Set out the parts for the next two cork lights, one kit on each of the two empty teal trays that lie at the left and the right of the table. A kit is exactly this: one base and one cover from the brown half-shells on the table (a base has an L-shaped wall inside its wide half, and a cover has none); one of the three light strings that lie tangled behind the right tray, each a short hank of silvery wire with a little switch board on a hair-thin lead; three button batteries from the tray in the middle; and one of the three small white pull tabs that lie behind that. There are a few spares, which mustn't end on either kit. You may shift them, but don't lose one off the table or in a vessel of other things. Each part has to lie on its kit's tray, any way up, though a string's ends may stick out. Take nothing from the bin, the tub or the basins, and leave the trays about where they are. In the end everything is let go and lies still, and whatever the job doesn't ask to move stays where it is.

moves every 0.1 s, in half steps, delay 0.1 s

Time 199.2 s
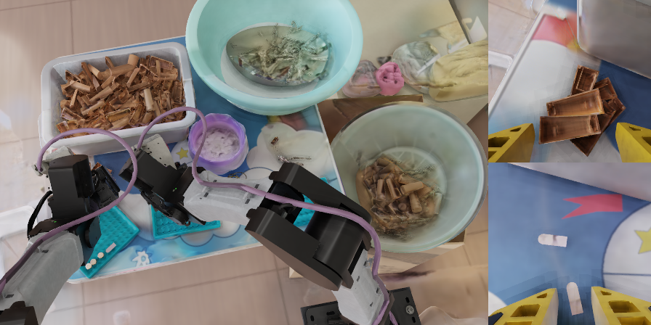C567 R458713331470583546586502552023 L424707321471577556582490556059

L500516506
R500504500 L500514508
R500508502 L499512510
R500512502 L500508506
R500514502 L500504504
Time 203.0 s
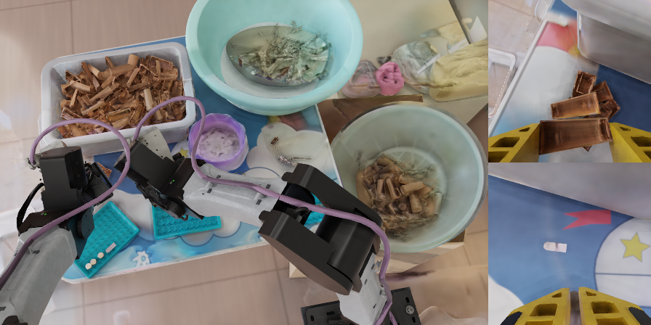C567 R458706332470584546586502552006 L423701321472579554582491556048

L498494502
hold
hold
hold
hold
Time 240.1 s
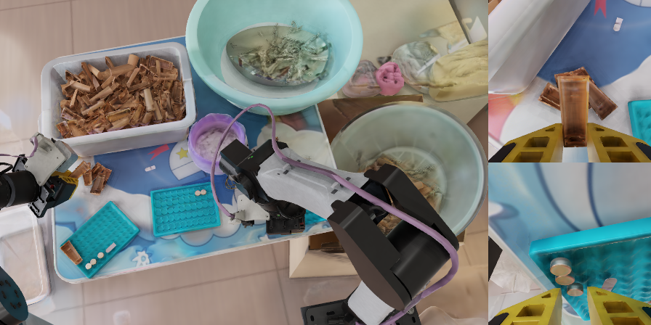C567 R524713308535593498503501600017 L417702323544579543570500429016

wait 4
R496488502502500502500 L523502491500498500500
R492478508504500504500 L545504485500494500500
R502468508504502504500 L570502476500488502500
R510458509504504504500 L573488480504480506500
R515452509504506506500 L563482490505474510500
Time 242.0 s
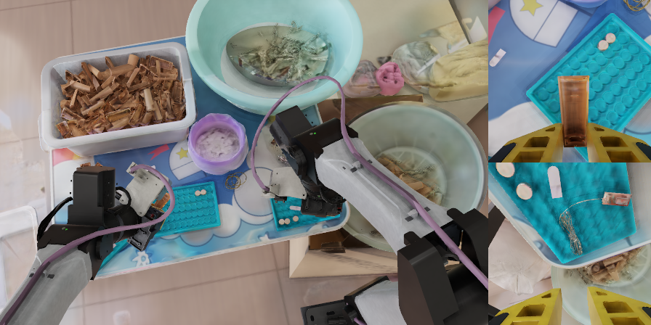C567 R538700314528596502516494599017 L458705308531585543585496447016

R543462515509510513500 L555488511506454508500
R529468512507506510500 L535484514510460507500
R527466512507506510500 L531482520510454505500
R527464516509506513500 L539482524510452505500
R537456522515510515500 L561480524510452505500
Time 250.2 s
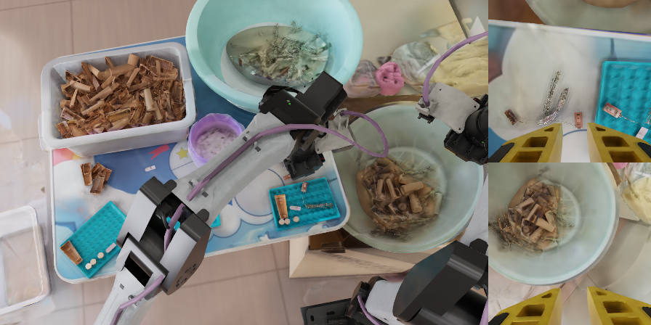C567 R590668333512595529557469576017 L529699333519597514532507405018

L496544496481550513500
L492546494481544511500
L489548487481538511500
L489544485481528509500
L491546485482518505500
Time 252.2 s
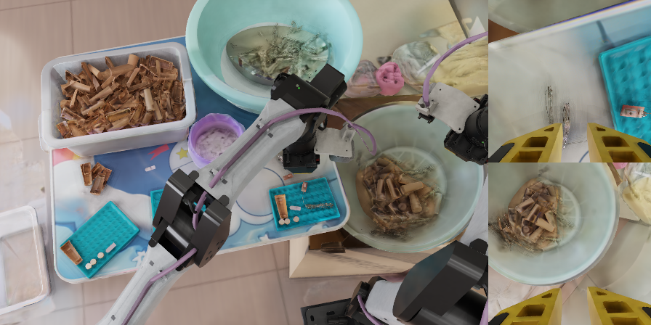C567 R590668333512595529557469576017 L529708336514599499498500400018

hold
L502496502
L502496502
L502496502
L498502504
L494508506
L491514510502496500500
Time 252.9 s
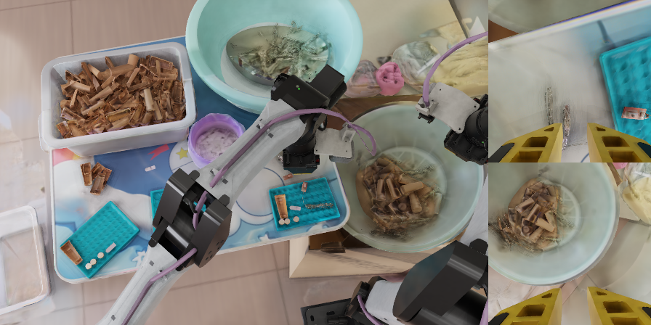C567 R590668333512595529557469576017 L529709336514599499498499400018

L491510513
L493506518504496496500
L495502518506496496500
L499496516506498496500
L499496516506498498500
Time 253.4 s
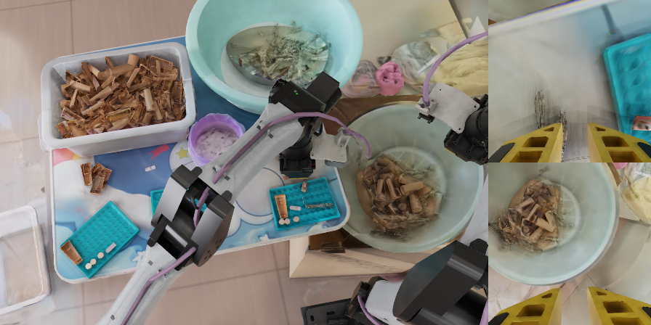C567 R590668333512595529557469576017 L528714336513599497499498400017

L499496516506498498500
L499496516506498498500
L499496516506498498500
L499496516506498498500
L497496516506498498500
L499496514506498498500
L497496514506498498500
L497496512
L497496510
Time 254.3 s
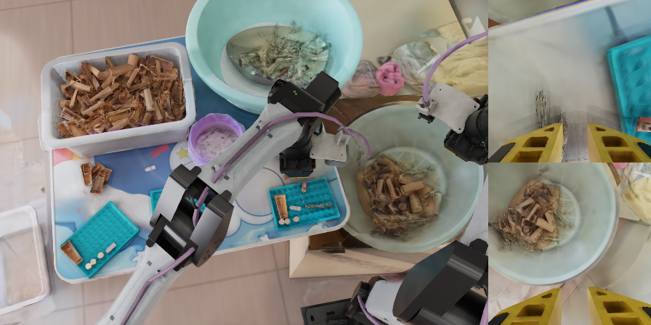C567 R590668333512595529557469576017 L528714336514599499499499400017

L498502506
L496510500
L496510492
L499512488
L499516488
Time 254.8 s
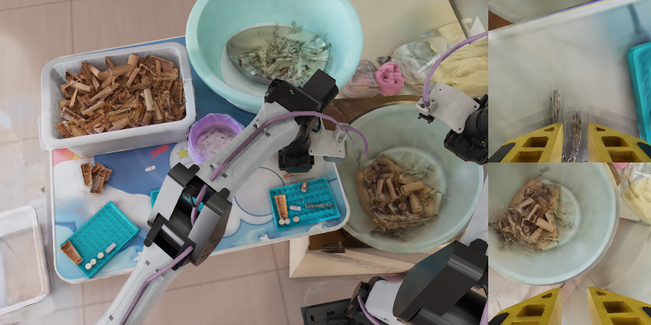C567 R590668333512595529557469576017 L528714339516599502500502400017

L499516488
L499516488
L499516488494500504500
L499516488494500504500
L499516488496500504500
L499516488496500504500
L499516488494500504500
L499516488496500504500
L499516488496500504500
L499516488496500504500
L497514488496500504500
L497514490496500504500
L497514490496500504500
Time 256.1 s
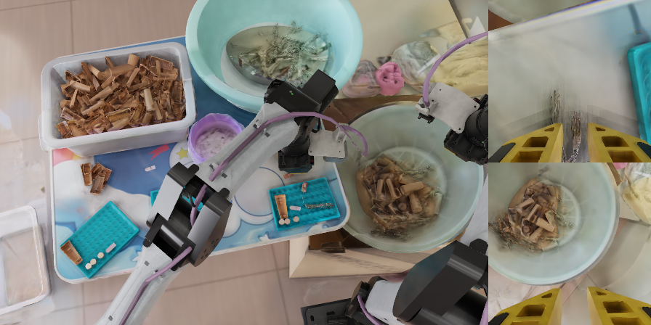C567 R590668333512595529557469576017 L528714339516599503500503400017

L499508488496500504500
L499500488496500504500
L499496488496500504500
L499490486496500504500
L497492486496500504500
L497492488
L499492490
L499492490
L499496490
L499498490
L498502492
L498504492
L498506492
L497508490
L497510490
L497514490
L497512490
L497512488494502504500
L497512488
L497512488
L497512490
L499512490
L498512492
L498512492
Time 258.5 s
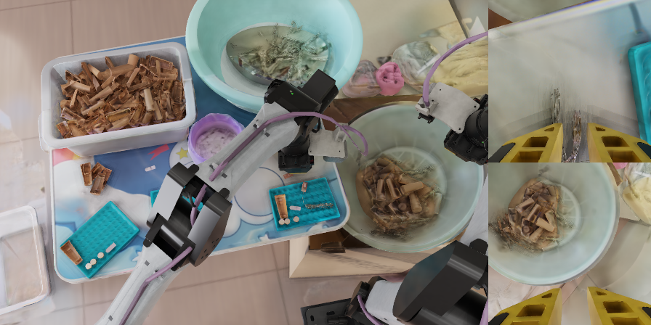C567 R590668333512595529557469576017 L528714339515599503501502400017

L498512492
L498510492
L498510492
L498510492
L498510492
L498510492
L498510492
L498510492
L498502492
L498494492
L498490492
L498484492
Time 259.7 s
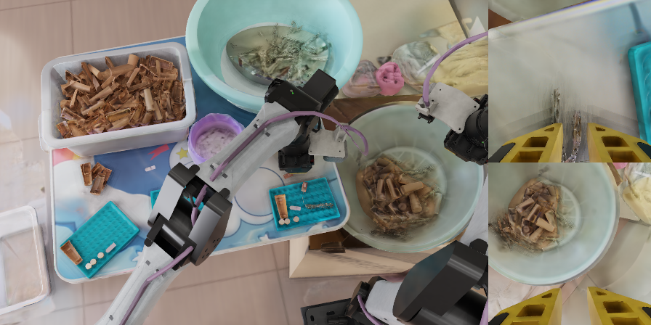C567 R590668333512595529557469576017 L528714339515599502501502400017

L500484492498500500494
L501486490498500500494
L501486488
L501486488
L502480496
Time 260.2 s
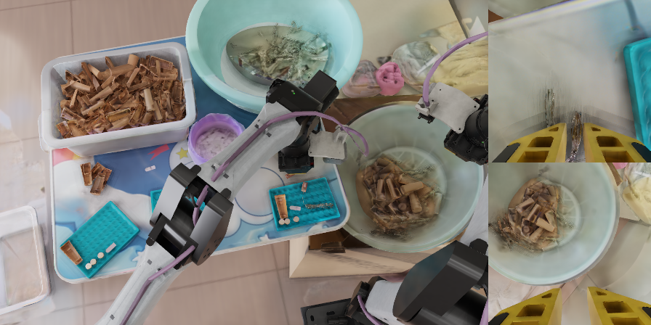C567 R590668333512595529557469576017 L527715338513599500501500400012

L504478500
L504478500
L504478500
L504478500
L504478500
L504478500
L504478500
L504478500
L504478500
L504478500
L504478500
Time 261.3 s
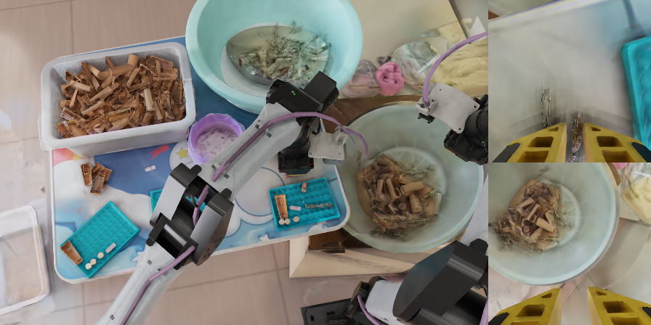C567 R590668333512595529557469576017 L527715338513599500500500400012

L504480500
L504480502
L506480502
L506480504
L508480506506500496500
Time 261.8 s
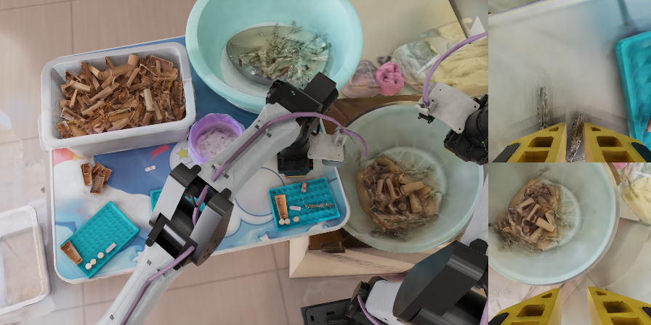C567 R590668333512595529557469576017 L527715337513599498500498400012

L508482508506500494500
L507484510506500496500
L505492510
L504502508
L504502508
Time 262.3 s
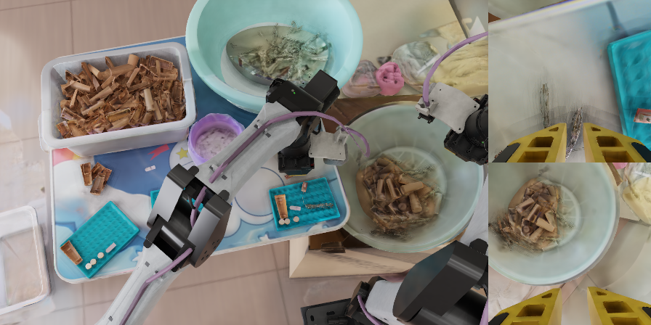C567 R590668333512595529557469576017 L527712336514599499500499400012

L502504506
L502504506
L502506504
L500506504
L500506502
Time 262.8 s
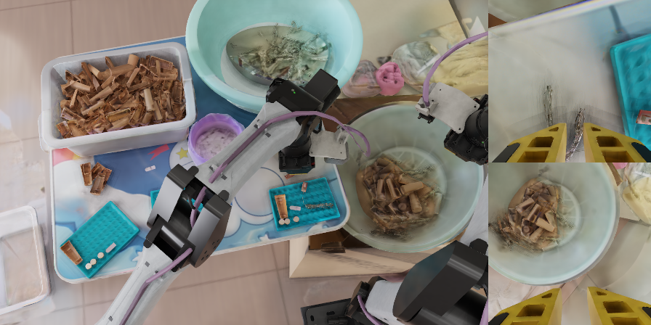C567 R590668333512595529557469576017 L528712337514599500500500400012

L500506502
L498506502
L498506500
L496508500
L496510500
L496510498
L496510494498504502507
L497508490498508502507
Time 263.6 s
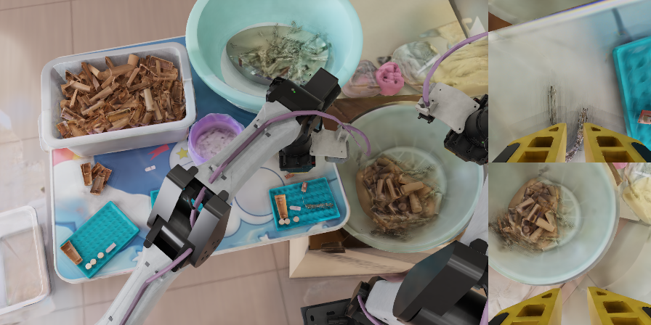C567 R590668333512595529557469576017 L528712337515599501500501400013

L495510486498512502505
L493512482498514502500
L495508484498512500500
L501494490500510498500
L502486494502506498500
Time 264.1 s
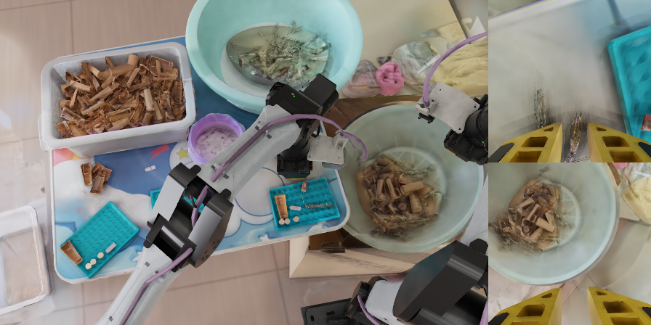C567 R590668333512595529557469576017 L527715336513599499497500400018

L500484492
L500484492
L500484492
L500490492
L500496494
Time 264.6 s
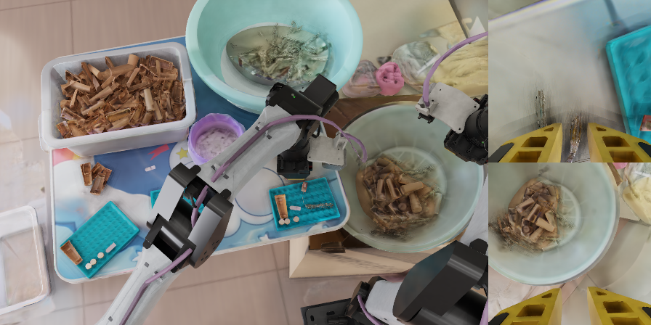C567 R590668333512595529557469576017 L527715336513599499495500400018

L500500498
L500504502
L500508502
L500514502
L500512502
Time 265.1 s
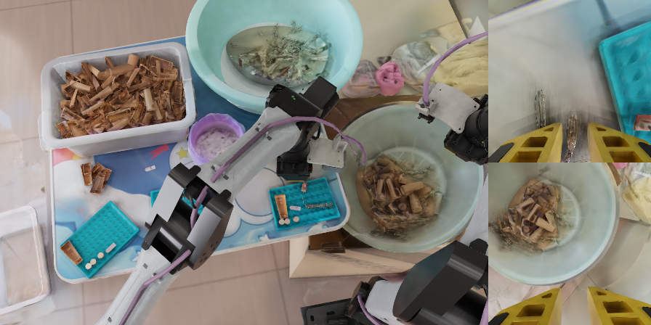C567 R590668333512595529557469576017 L527715335513599500494500400018

L500512502
L500512502
L500512502
L500512502
L500512502
L500512502
L500512502
L502512500
L500512500
L500512502
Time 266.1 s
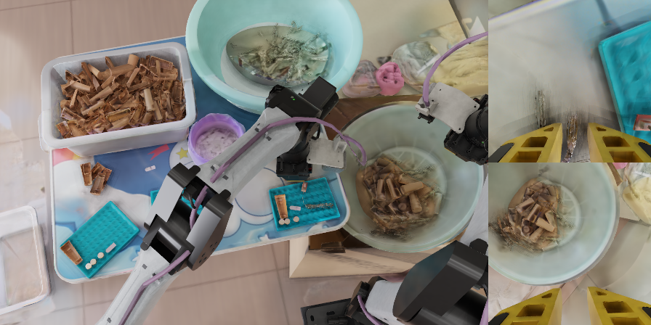C567 R590668333512595529557469576017 L527715335514599500494501400018

L500512502
L500512500
L500512502498500500481
L500512500498500500481
L500512502498500500493
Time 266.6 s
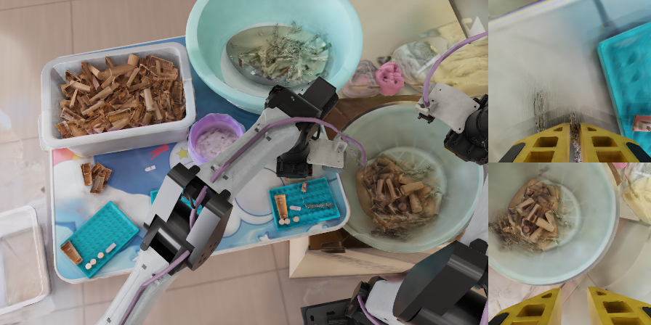C567 R590668333512595529557469576017 L527715335515599500494501400006

L498512500
L498512500498500502495
L498510498498500502495
L504490502500500500495
L508470508502500498495
L506452506
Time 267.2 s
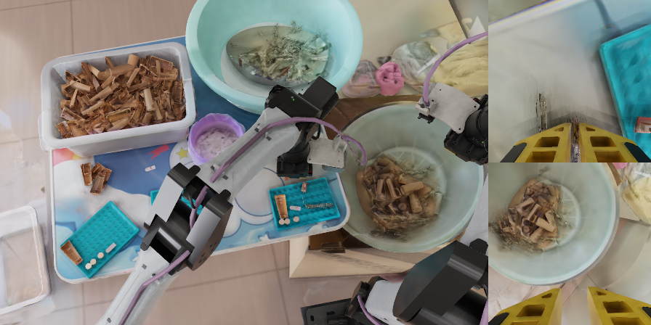C567 R590668333512595529557469576017 L528715336515599500494501400005

L500432500
L491416489496500502495
L487408485494500504495
L485430481494500506495
L481460475492500508495
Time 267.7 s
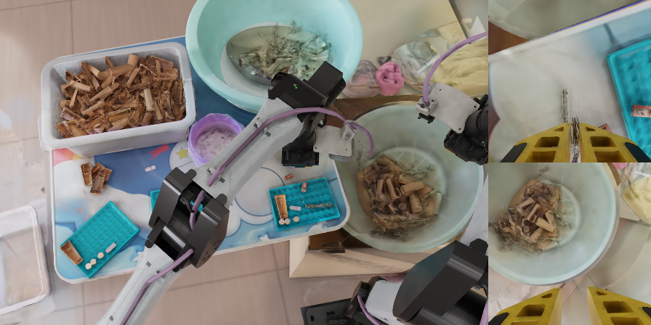C567 R590668333512595529557469576017 L530705339518598504494505400005

L478482473490500507495
L481484479492500506495
L487482485496500504495
L491482485
L493482490
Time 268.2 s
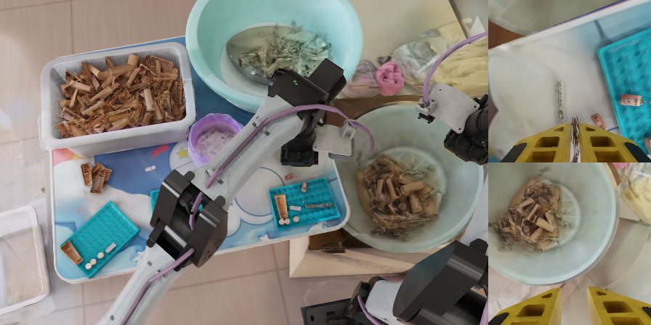C567 R590668333512595529557469576017 L529704337515599501493502400005

L494482494
L496480498
L500482500
L502480502
L502480502
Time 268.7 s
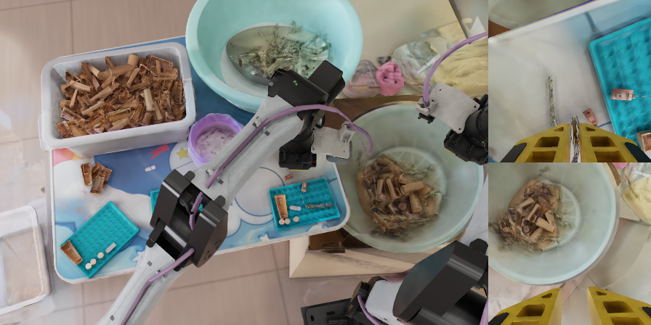C567 R590668333512595529557469576017 L527704335513599498493499400005

L504480504
L504482504
L504490504
L502496504
L502498502
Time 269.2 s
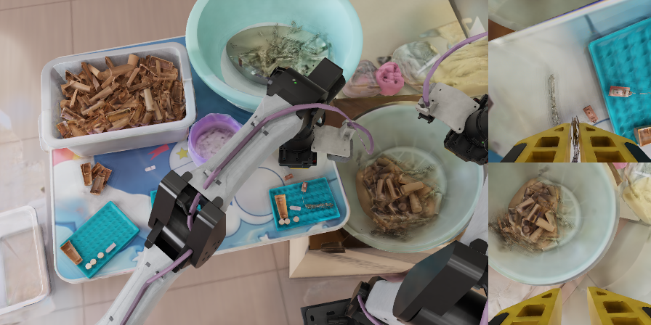C567 R590668333512595529557469576017 L527702335514599499493500400005

L502498502
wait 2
L491500479500498500495
L483502457500496500495
L472502436500492498495
L482498435506488494495
L491502441508488492495
L489508443508484492495
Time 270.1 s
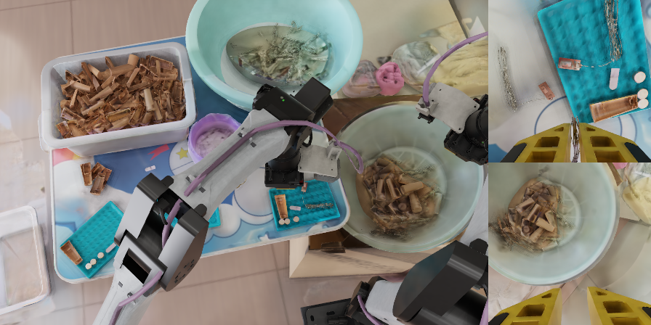C567 R590668333512595529557469576017 L520701323512599496496497400005

L481514443506482494495
L472516438506480496495
L468514440506478498495
L463512442506478498495
L459512445506478498495
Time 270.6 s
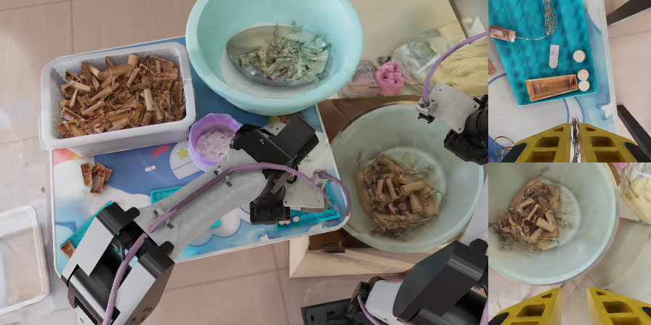C567 R590668333512595529557469576017 L513701307514599499505498400005

L451514447506476500495
L445514451504476500495
L443516453504474502495
L434516458504474502495
L428518462504474502495
